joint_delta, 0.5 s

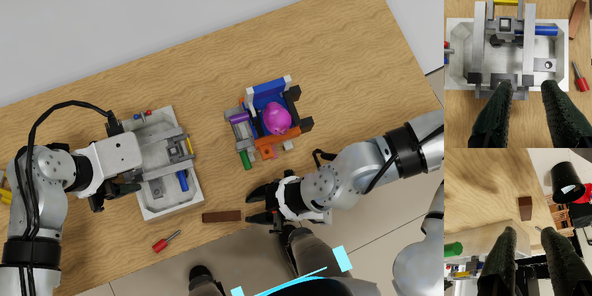R joints -70 -63 80 -42 -81 -35 22, 189 -17 91, 19 56 -81, -91 41 7, 22. L joints -95 72 -90 12 -41 16 -76, 298 140 144, -1 -49 -87, -100 6 -2, 25. Camera 85 78 951, 24 -10 -97, -38 -92 0

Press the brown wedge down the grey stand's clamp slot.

R511501523504399484454500 L477501460502479488512501
